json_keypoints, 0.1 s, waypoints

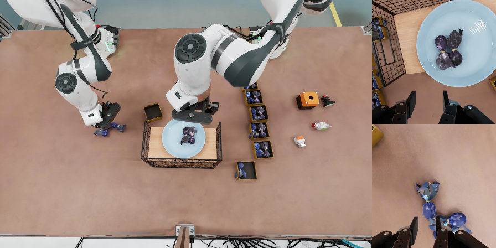R 486 -369 76, 0 0 -100, 90 -43 0, 30. L 536 69 269, 0 9 -100, -20 -98 -9, 45. Camera 825 29 934, -35 -2 -94, 0 100 -2
{"right": {"points": [485.7, -369.2, 196.4, 462.9, -358.7, 76.4, 508.2, -380.1, 76.4]}, "left": {"points": [535.5, 58.0, 389.0, 529.5, 37.3, 266.5, 542.4, 100.9, 272.5]}}

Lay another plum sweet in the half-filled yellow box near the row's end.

{"right": {"points": [485.9, -369.3, 196.5, 463.3, -358.8, 76.6, 508.1, -380.2, 76.5]}, "left": {"points": [541.9, 30.3, 372.8, 537.3, 12.6, 249.8, 555.3, 74.8, 257.4]}}
